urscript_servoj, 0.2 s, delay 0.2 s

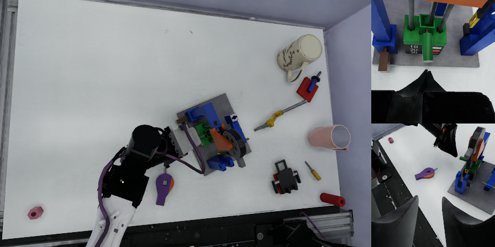R joints 36 25 59 -47 -22 3, 94 -156 321, 50 84 -21, 83 -54 -14, 31. L joints -23 91 44 14 44 13, 312 54 100, 29 -88 -38, -91 -38 18, 0. Camera 297 199 700, 12 -23 -97, -2 -97 23
servoj([0.6313, 0.4294, 1.0254, -0.8273, -0.3856, 0.0599]) # right
rq_move(160) # right
servoj([-0.3928, 1.5824, 0.7661, 0.2493, 0.7764, 0.2190]) # left
rq_move(255) # left

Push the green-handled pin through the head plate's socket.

rq_move(157) # right
servoj([-0.4230, 1.6155, 0.7980, 0.2613, 0.7563, 0.2005]) # left
